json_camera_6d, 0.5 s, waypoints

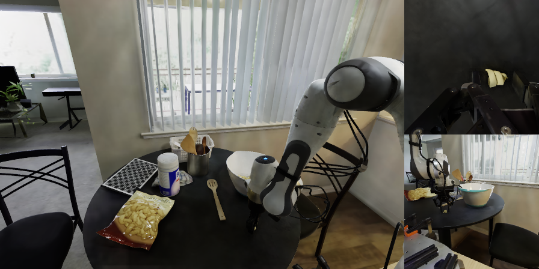R 221 400 846, -1 91 42, -58 34 -74, 44. Camera 736, 2 -91 -42
{"arm": {"position": [0.221, 0.400, 0.846], "rotation": [0.815, 0.252, -0.522, -0.579, 0.337, -0.742], "gripper": 0.044}}

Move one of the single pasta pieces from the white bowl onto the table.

{"arm": {"position": [0.220, 0.403, 0.847], "rotation": [0.808, 0.261, -0.528, -0.589, 0.339, -0.734], "gripper": 0.044}}
